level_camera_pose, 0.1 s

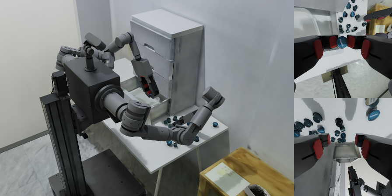R 230 1204 1466, -36 76 53, -83 0 -56, 106. L 44 1099 1616, 35 91 -22, 43 -37 -83, 3. Camera 1316, 0 56 83, 100 0 0
R557801617464576553417500444106 L511775654535591478543463417003

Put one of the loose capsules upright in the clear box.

R562808617461575553418498443106 L505778668531594487547473416000
